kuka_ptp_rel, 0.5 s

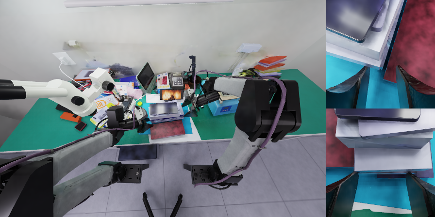R joints -1 119 80 -70 -58 -110, 329 -111 58, -14 86 -50, 99 15 -3, 67. L joints -2 77 19 15 55 35, 255 95 47, 40 -83 -40, -89 -45 4, 38. Camera 56 2 562, 50 3 -87, 1 -100 -3

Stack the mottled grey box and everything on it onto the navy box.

R: PTP_REL {A1 -0.19, A2 -0.28, A3 -0.52, A4 0.37, A5 -0.28, A6 0.11}
R: GRIP(66.4)
L: PTP_REL {A1 0.12, A2 0.39, A3 0.16, A4 0.02, A5 0.20, A6 0.34}
L: GRIP(37.2)
